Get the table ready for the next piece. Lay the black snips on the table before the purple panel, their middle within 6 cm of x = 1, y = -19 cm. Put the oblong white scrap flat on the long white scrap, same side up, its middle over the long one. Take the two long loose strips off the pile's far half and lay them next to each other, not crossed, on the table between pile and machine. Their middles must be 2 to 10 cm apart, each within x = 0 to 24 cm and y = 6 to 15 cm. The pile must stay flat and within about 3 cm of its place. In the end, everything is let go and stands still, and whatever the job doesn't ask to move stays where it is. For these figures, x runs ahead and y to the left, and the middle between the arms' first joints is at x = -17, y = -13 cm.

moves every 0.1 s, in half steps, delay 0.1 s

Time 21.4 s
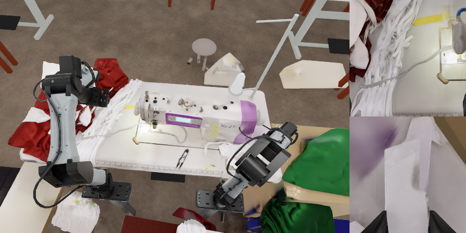C558 R618737350516595527578505437036 L429663373505586551599501490098

R495536493
R495538493
R495532493
R495526493497500503518
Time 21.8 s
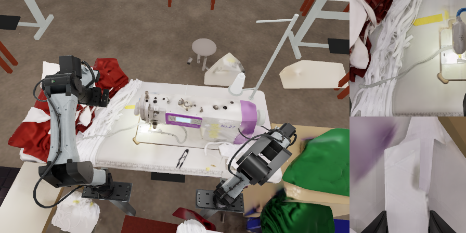C558 R618740350516595527578505437036 L429663373505586551599501490098

R495520493497500503518
R494518492497500503517
R494518492
R494516492
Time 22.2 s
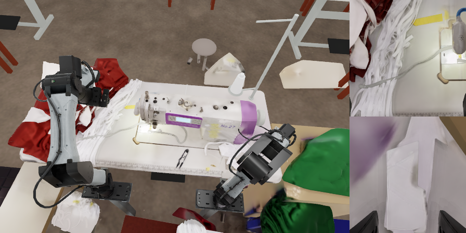C558 R618740350516595527578505437053 L429663373505586551599501490098

R494516492
R495510493
R498504496
hold
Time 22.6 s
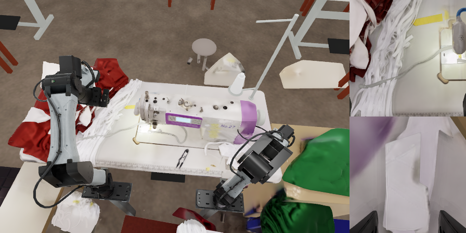C558 R617743349514596526578505437053 L429663373505586551599501490098

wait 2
R500490500 L499514513497504500495
R500482500 L498526526497508500495
R500456500 L497560560492520500483
R500432500 L498588588487532502486
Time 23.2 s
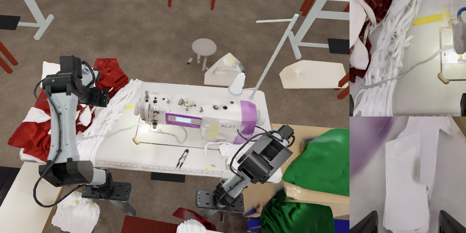C558 R616743349513596525578505437053 L429666375506587549599501487087

R504400493503500497510 L498608615485540502477
R504382484505500494510 L497614625487544502484
R497380462504500496522 L497614628492548503476
R491386445501498499517 L496610626493550505485
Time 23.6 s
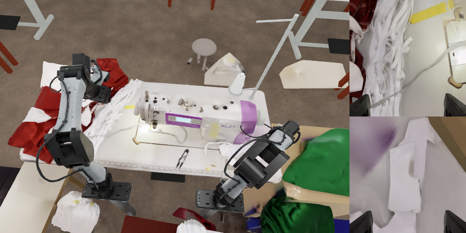C558 R618728348517595527577504437071 L428686391513593534595499468058

R485398443501498501522 L496602629496550504477
R481406447500496503514 L496598632497550506484
R478428461502494504513 L500602622497546506480
R480442471502492504506 L503610612495544506488
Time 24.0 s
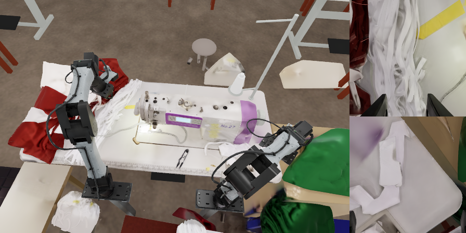C558 R619715340519594527576503435095 L426705411516595525586499448030

R482462484502492504500 L505604583496532502493
R485472492503494503500 L508596562499522501500
R489476500504494501500 L507570534500512500500
R493474502504496498500 L507544525503508500500
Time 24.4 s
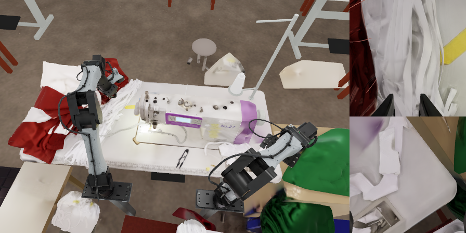C558 R617713337516595526577505436097 L426720421517596520579499439023

R496474504506496497500 L506526517
R497474503506498497500 L506522508
R499476504506498497500 L507520501
R500484503 L507520498494502497500
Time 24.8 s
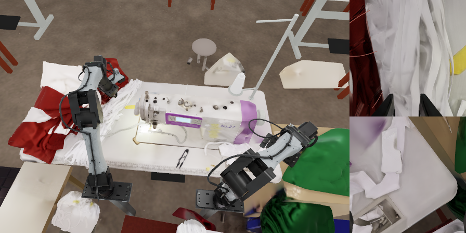C558 R617711338517595528578505437097 L426722424517596523578501438023

R499494501 L507520498494502497500
L507520495494502497500
L506514497
L504504498
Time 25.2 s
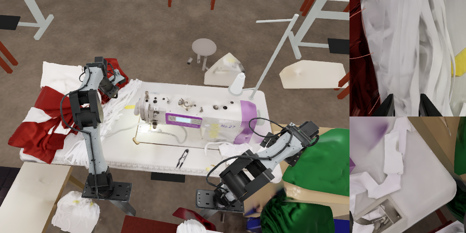C558 R616710338516594529578505438097 L426725423518596521578500437023

L504498498
L504498498
L504498498
hold
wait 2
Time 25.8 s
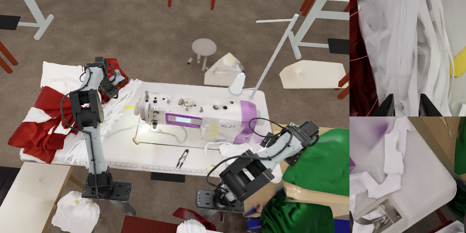C558 R616710338516594529578505438097 L427724423518596521578499437023

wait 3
L495514506
L491528513
L491540513
L492542512
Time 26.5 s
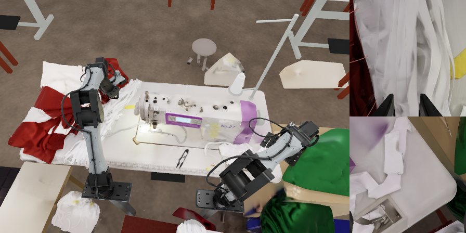C558 R616710338516594529578505438097 L427728424519596519577497437023

L495528509
L496526504
L496528502
L496530502
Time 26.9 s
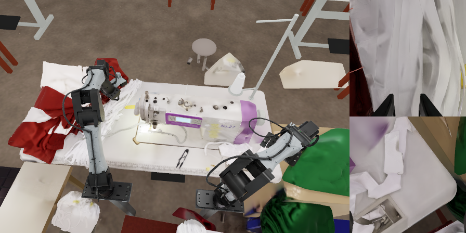C558 R616710338516594529578505438097 L427732425519596520577498437023

L496528502
L496528502
L497528500
L496528499
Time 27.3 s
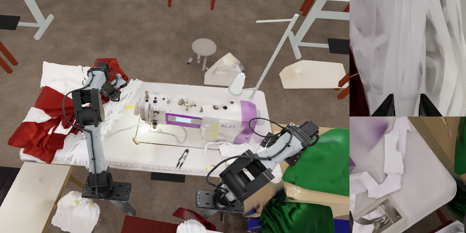C558 R616710338516594529578505438097 L427734425519596520577498437023

L496526499
L496520499
L497518497
L497516497500500500477
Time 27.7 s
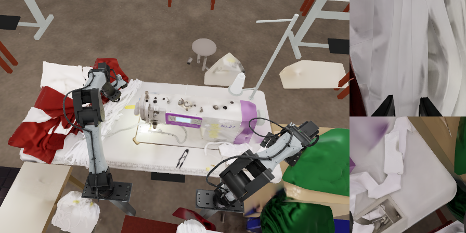C558 R616710338516594529578505438097 L427735425519596521577499437023

L497516497500500500477
L495518493499500501490
L495518493499500501490
L497516494497500500490
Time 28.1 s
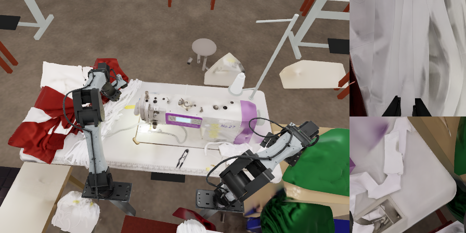C558 R616710338517594529578505438097 L427736425519596522577499436011

L497512494
L498512493
L498512493
L498512493
L498512493
L498512493
L498512493
L498512493
L498512493
L498512493
L498512493
L498512493
L498512493
L500500492
L500490489
L501462482
L503434476
L517412458499492501490
L527392441500484500490
